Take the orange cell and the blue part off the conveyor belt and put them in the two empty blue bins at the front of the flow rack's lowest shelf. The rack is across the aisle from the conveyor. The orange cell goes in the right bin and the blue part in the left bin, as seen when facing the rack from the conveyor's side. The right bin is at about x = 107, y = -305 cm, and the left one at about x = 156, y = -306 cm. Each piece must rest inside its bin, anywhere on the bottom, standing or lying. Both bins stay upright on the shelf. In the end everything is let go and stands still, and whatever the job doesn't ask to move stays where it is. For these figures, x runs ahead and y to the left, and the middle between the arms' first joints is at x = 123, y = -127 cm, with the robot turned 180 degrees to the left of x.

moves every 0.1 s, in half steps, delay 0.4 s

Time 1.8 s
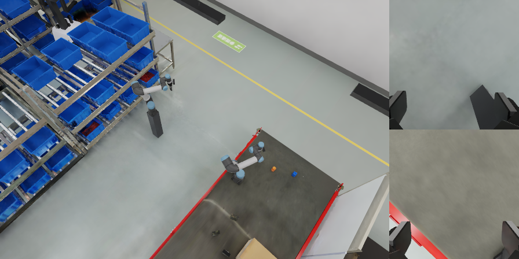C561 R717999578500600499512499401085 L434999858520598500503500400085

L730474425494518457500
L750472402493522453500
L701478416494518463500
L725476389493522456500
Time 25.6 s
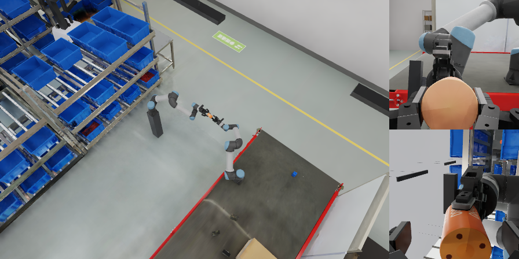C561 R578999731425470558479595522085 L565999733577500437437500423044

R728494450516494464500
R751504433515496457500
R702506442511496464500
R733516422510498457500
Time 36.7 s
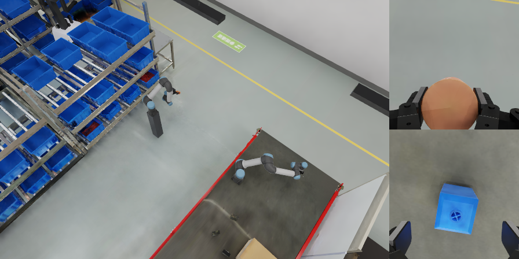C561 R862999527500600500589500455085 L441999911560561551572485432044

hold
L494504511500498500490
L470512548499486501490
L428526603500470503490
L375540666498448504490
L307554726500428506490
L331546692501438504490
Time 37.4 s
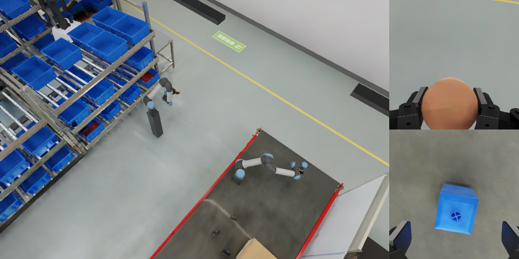C561 R862999527500600500589500455085 L440999912560561552573485433044

L269554722501424507490
L321540663501442504490
L247550694501426507490
L300538645501442504490
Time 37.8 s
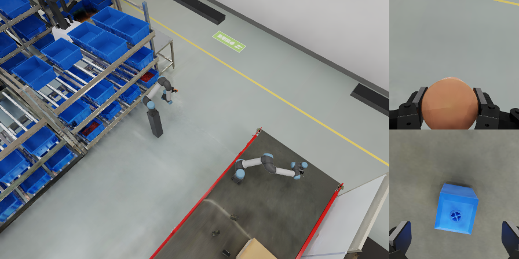C561 R862999527500600500589500455085 L422999935543562565588487454044

L209548672501422507490
L267538629501440504490
L172546645501420507490
L240536607501438504490
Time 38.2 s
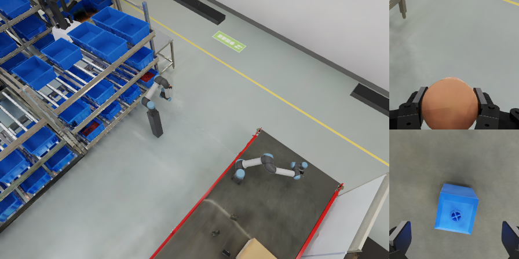C561 R862999527500600500589500455085 L399999954525563574597489476044

L303526576501454504490
L220532576502438506490
L280524556501452504490
L165536556501426507490
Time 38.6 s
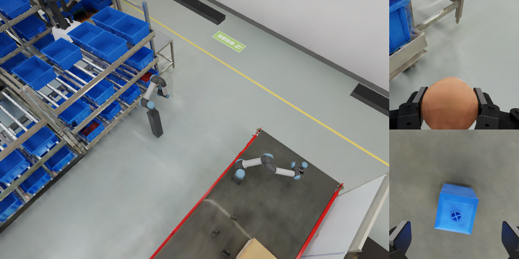C561 R862999527500600500589500455085 L366999971501563578600492505044

L230528538501442504490
L293520525501456504490
L217524509501440507490
L280518502501454504490
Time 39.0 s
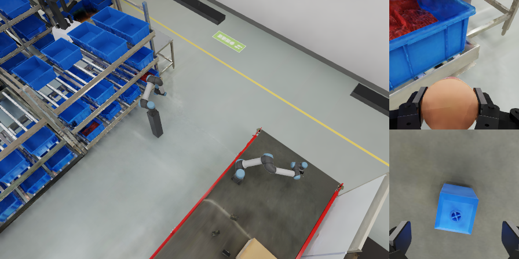C561 R862999527500600500589500455085 L338999979483563576596494527044

L182526482501434507490
L248520480500448506490
L184522453501436507490
L259516457501450507490
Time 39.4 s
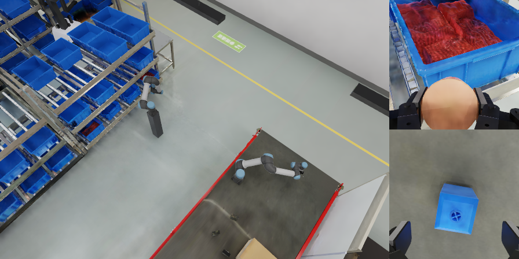C561 R862999527500600500589500455085 L306999982464562570587496549044

L221518434501442507490
L291512444500456506490
L274512428501452507490
L285512423500454506490
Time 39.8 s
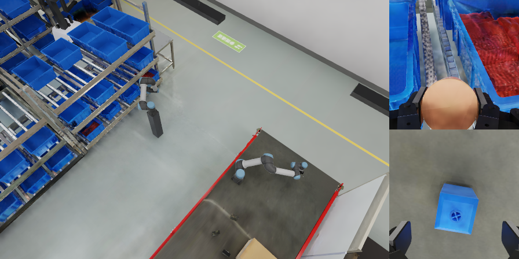C561 R862999527500600500589500455085 L272999979446560559573498568044

L317510429500462506490
L369506448501472504490
L418504468500484503490
L456500483501492501490
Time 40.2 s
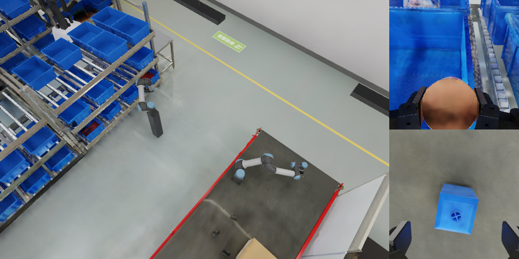C561 R862999527500600500589500455085 L242999970433559545556500583044

L478500493
L490498498
L496498501
hold
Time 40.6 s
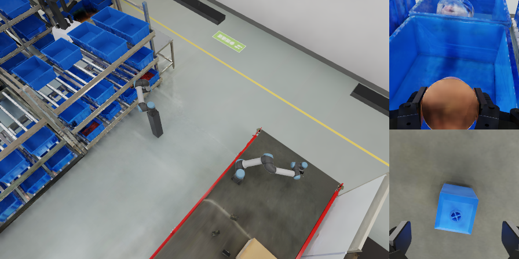C561 R862999527500600500589500455085 L229999965428558539548500588044

hold
hold
hold
hold
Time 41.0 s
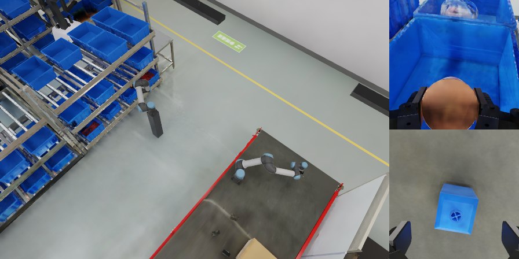C561 R862999527500600500589500455085 L228999965428557539548500588044

hold
L500506503499500499490
L494520508495502497490
L485542519489504491490
L471568528482506486490
L460594536476508479490
L449616539471510473490
L441634539468512467490
L437646534466512461490
L435650523463512455490
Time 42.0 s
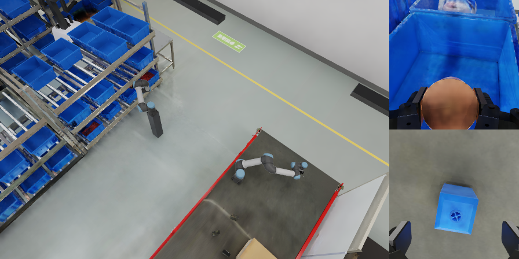C561 R862999527500600500589500455085 L225999968432563537550503587044

L436650512463512452490
L439644498463512450490
L444634485466510447490
L451620474469508447490
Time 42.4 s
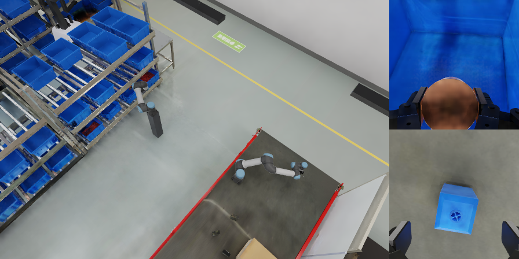C561 R862999527500600500589500455085 L218999972445577530555507583044

L458604468473506449490
L467586463477504453490
L474568462481502458490
L480552465485502465490
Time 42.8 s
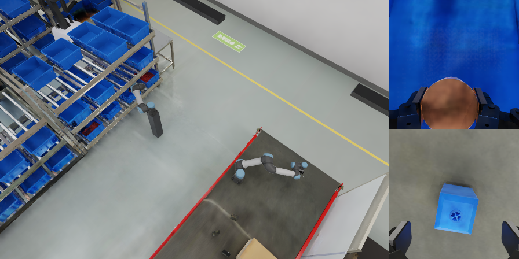C561 R862999527500600500589500455085 L212999972461590521560507580044

L486536472490500474490
L493522480493500483490
L497512487496500490490
L498506491
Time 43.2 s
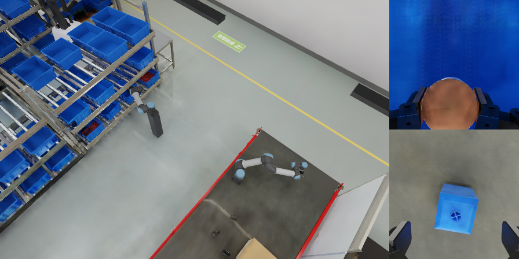C561 R862999527500600500589500455085 L208999968481597513562502578044

L498504494
L499502496
hold
hold
